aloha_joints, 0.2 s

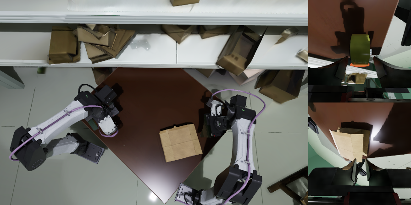R joints 6 106 86 -76 -29 -30, 282 -215 123, -14 47 -87, 52 -71 -47, 30. L joints -18 72 49 -67 -4 100, 199 291 92, 2 6 -100, -88 48 1, 86. Camera 73 -57 1039, 27 12 -96, 39 -92 0
[-0.322, 1.260, 0.855, -1.163, -0.063, 1.749, 0.99, 0.099, 1.853, 1.509, -1.329, -0.504, -0.519, 0.35]

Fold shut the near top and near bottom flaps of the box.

[-0.322, 1.260, 0.855, -1.163, -0.063, 1.749, 1.00, 0.101, 1.858, 1.513, -1.344, -0.501, -0.517, 0.35]
